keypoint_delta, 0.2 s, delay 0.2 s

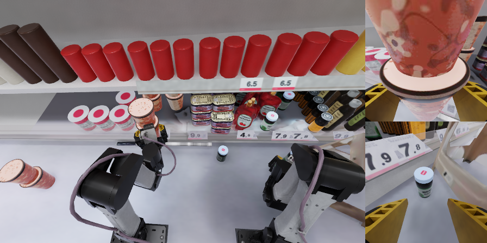R 413 735 239, 70 44 57, 64 -2 -77, 71. L -198 603 382, -26 5 96, 97 1 26, 81. Camera 700, -7 82 57, 100 8 0

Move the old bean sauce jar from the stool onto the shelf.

R541522538489497509499500506 L500500501496499499507499503
